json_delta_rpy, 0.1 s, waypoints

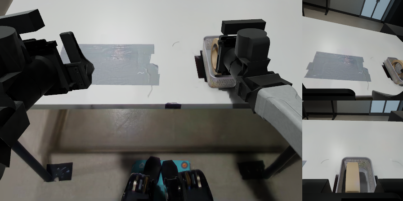R 594 -170 82, 93 4 -36, 5 -100 0, 21. L 426 194 224, 92 -18 -35, -9 -97 24, 73. Camera 71 31 611, 58 1 -81, 0 -100 -1

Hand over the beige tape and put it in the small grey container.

{"right": {"position": {"x": 1.3, "y": -3.9, "z": -3.5}, "rotation": {"roll": -0.1, "pitch": -0.3, "yaw": -0.4}, "grip": 0.00}, "left": {"position": {"x": 0.1, "y": -0.3, "z": -2.2}, "rotation": {"roll": 0.3, "pitch": 0.6, "yaw": 0.8}, "grip": 1.00}}
